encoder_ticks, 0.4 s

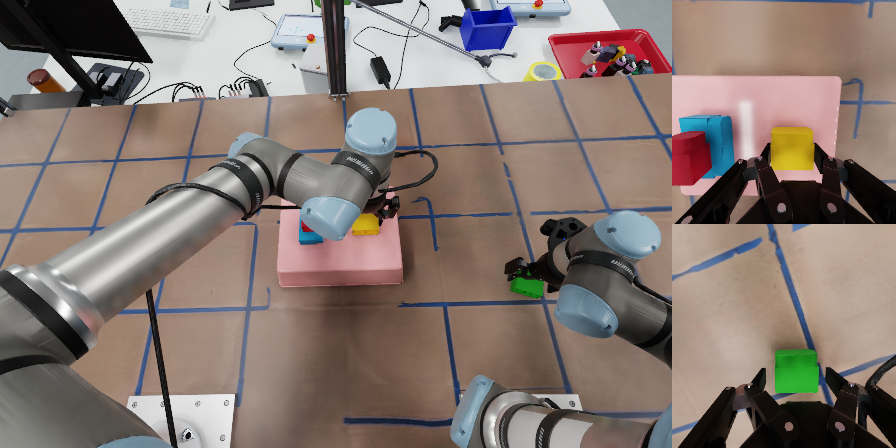R joints 56 -89 143 -145 -90 -15, 355 -453 21, 0 0 -100, -33 -94 0, 87. L joints -120 -116 -90 -64 90 -31, 485 -60 125, -1 0 -100, 1 -100 0, 62. Camera 173 -25 802, 41 5 -91, -1 -100 -5
2685,1035,3678,397,1025,1882,87,678,730,1022,1319,3075,1701,62

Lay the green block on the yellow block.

2685,1028,3674,410,1025,1882,24,679,729,1017,1327,3075,1706,87
